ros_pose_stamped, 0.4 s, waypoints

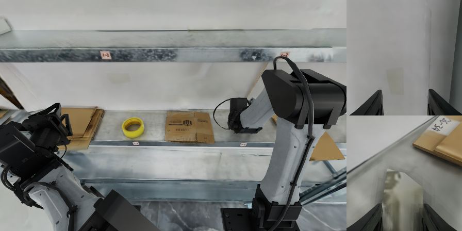R 404 -344 29, 54 -71 -46, -79 -61 2, 39. L 229 369 238, 98 18 0, 0 1 100, 43. Camera -94 12 547, 71 3 -70, 3 -100 -1
right_pose: {position: {x: 0.4042, y: -0.3437, z: 0.0293}, orientation: {x: 0.768, y: -0.372, z: 0.465, w: 0.238}}
right_gripper: {position: 0.0388}
left_pose: {position: {x: 0.2287, y: 0.3693, z: 0.2377}, orientation: {x: 0.451, y: 0.545, z: 0.542, w: 0.454}}
left_gripper: {position: 0.0430}

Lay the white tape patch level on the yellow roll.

right_pose: {position: {x: 0.3960, y: -0.3119, z: 0.0559}, orientation: {x: 0.774, y: -0.356, z: 0.473, w: 0.226}}
right_gripper: {position: 0.0349}
left_pose: {position: {x: 0.2287, y: 0.3693, z: 0.2376}, orientation: {x: 0.451, y: 0.546, z: 0.541, w: 0.453}}
left_gripper: {position: 0.0440}
